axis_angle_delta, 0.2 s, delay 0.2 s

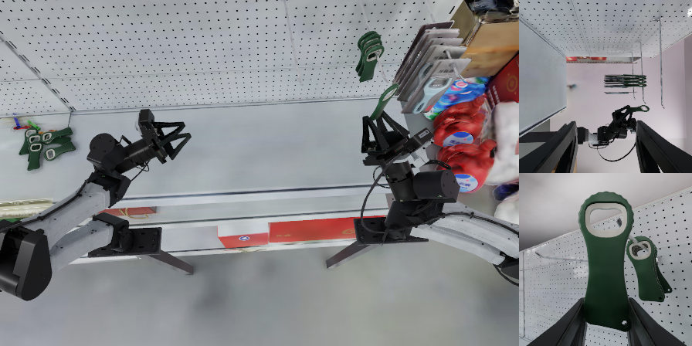R 167 -260 365, 76 42 50, 53 -85 -8, 36. L 233 185 235, 44 -90 4, 0 4 100, 52. Camera -187 -3 928, 39 -1 -92, -4 -100 -1

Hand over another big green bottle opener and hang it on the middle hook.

right position: 0.9 -0.4 0.7; rotation: -0.73 -0.24 -0.63 5.3; gripper: 0.0
left position: 0.0 0.0 0.0; gripper: 5.3
